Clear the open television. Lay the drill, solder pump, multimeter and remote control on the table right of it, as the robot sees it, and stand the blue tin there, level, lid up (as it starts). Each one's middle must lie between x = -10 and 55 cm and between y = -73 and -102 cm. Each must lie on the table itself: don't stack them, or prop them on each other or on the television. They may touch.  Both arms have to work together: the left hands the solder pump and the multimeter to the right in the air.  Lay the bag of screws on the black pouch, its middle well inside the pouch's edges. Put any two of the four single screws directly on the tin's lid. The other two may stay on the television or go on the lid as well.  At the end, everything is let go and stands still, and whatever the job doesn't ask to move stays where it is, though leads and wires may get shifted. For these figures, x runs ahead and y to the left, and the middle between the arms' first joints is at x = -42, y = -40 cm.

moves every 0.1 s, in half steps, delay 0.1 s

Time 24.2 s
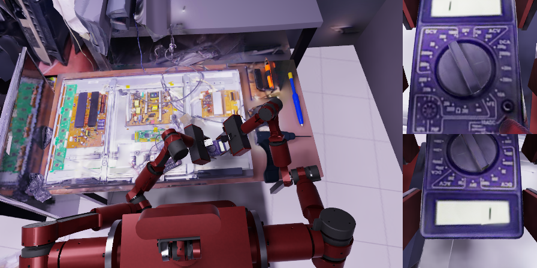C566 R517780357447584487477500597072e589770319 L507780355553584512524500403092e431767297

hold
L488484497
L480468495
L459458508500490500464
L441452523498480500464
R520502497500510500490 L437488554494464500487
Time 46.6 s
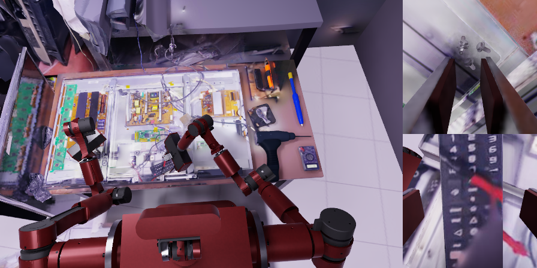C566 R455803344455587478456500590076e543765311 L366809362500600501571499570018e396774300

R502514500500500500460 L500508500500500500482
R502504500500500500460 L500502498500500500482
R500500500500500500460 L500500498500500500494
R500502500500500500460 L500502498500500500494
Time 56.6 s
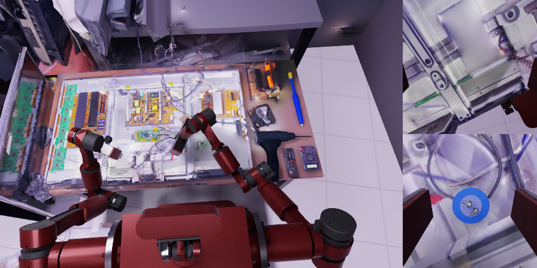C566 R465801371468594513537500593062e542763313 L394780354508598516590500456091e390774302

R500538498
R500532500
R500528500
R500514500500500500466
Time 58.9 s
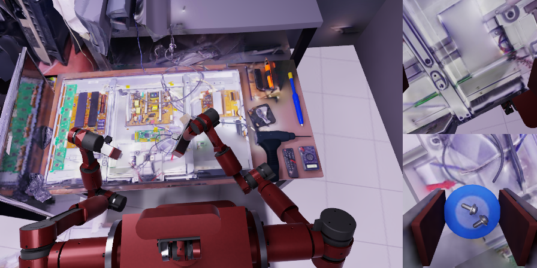C566 R469792367469594514541500591039e543764312 L394780354508598516590500456091e390774302

R569492518500514500490
R581500523500518500490
R599504528500522500490
R608504532500524500490
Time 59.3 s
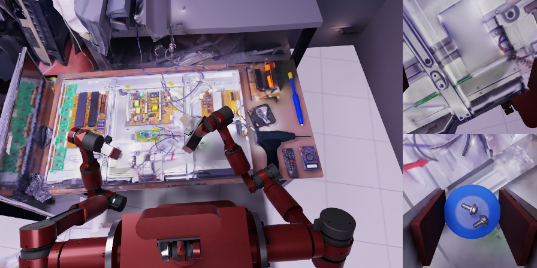C566 R485790371470594518551500586039e551767313 L394780354508598516590500456091e390774302

R616506535500526500490
R618506535500528500490
R620504535500528500490
R620504535500526498490
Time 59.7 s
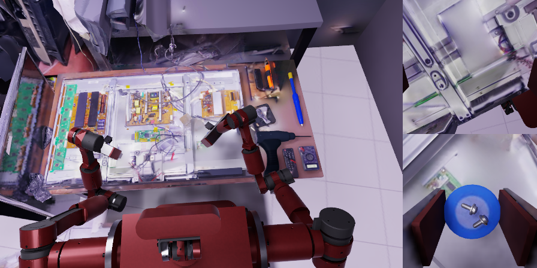C566 R508790378474594523567500575039e564771313 L394780354508598516590500456091e390774302

R620504535500526498490
R620504535500528500490
R620504535500528500490
R620504535500528500490
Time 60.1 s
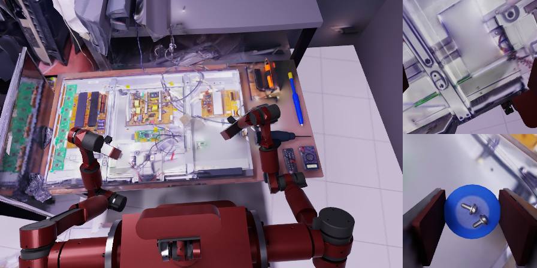C566 R533791386479594528580500560039e577773314 L394780354508598516590500456091e390774302

R620504535500528500490
R620504535500526500490
R620504535500526500490
R620504535500528500490
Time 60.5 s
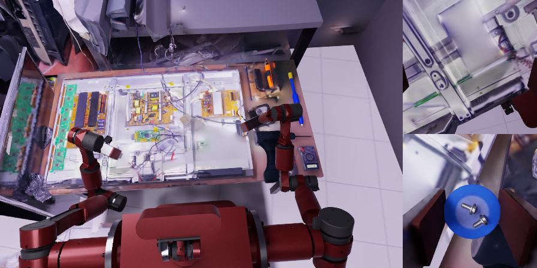C566 R559792393485594532590500543039e589773314 L394780354508598516590500456091e390774302

R620504535500528500490
R618504533500526500490
R610502531500524500490
R604502530500524500490
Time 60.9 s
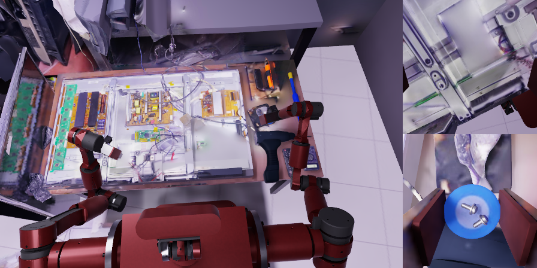C566 R583793400491594533597500525039e599772314 L394780354508598516590500456091e390774302

R589508525500520500490
R575514520500516500490
R557526517500514500490
R547534515500512498490
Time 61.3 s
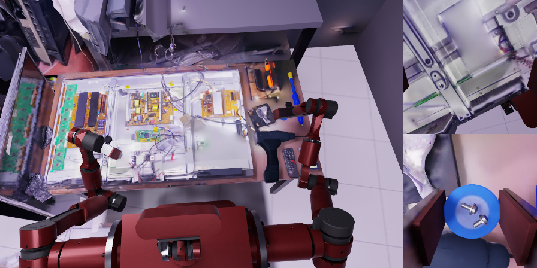C566 R601795405496594535599500511039e606770315 L394780354508598516590500456091e390774302

R534550508500508500490
R524562505
R512568503
R504568500
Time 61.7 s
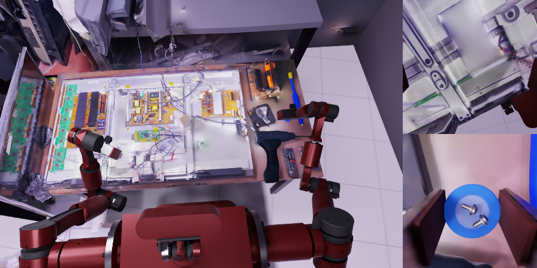C566 R607806408498594535600500506039e608771312 L394780354508598516590500456091e390774302

R500556498
R500544498
R498530500
R498522500
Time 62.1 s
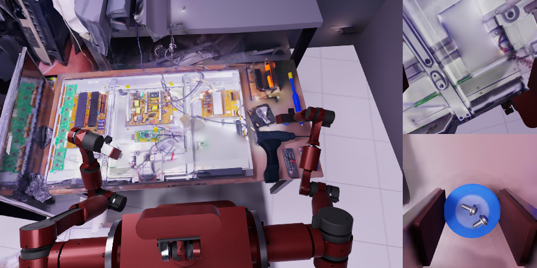C566 R608817408498594535600500506039e607774308 L394780354508598516590500456091e390774302

R500510500500502500514
R500502498500502500514
R500500500500500500505
hold
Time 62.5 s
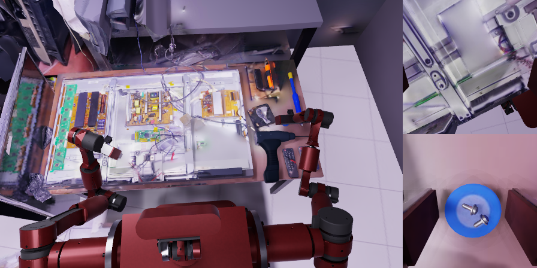C566 R608819408498594535600500505052e607774308 L394780354508598516590500456091e390774302

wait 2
R500482500
R500462500
R500424496500500500539
R501394490500500500539
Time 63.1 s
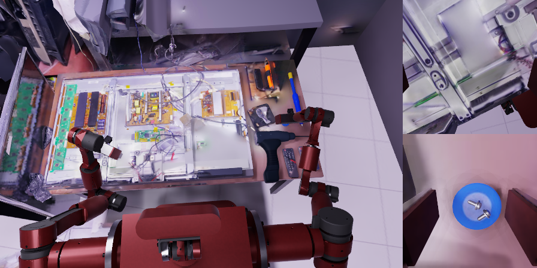C566 R607813407497594534600501506064e607773309 L394780354508598516590500456091e390774302

R504382472500500498516
R505384452
R502414458
R502442472
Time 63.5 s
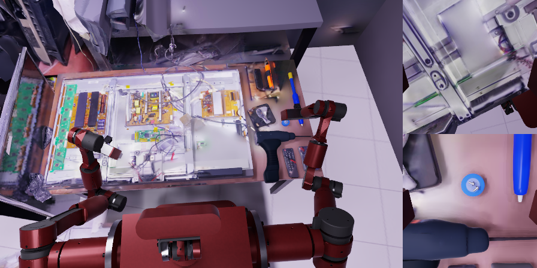C566 R608790400499594534600499506091e610769313 L394780354508598516590500456091e390774302

R501472486
R502492498
hold
hold
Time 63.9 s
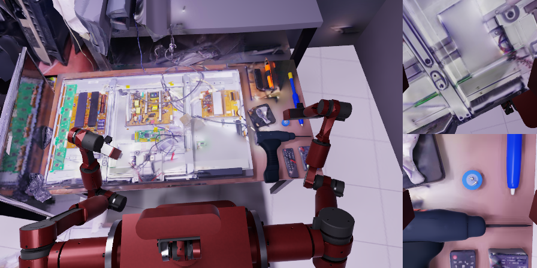C566 R608785397499594534600499506091e611768314 L394780354508598516590500456091e390774302

hold
hold
hold
hold
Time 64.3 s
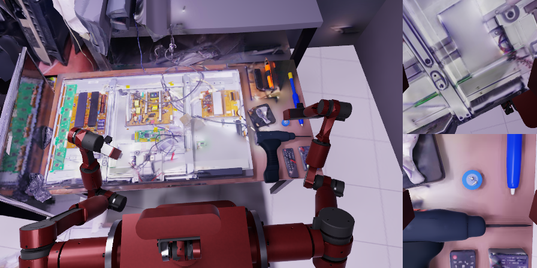C566 R608785397499594534600499506091e611768314 L394780354508598516590500456091e390774302

hold
hold
hold
hold
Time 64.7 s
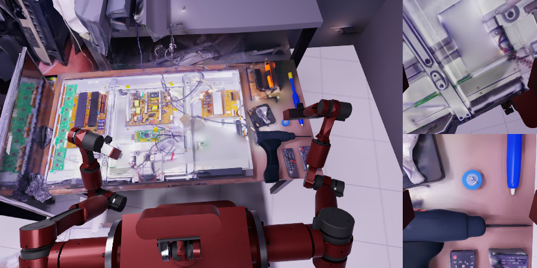C566 R608785397499594534600499506091e611768314 L394780354508598516590500456091e390774302

hold
hold
hold
hold
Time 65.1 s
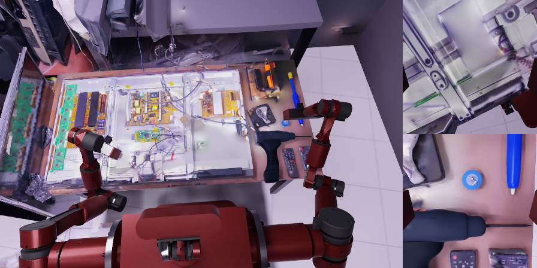C566 R608785397499594534600499506091e611768314 L394780354508598516590500456091e390774302

done
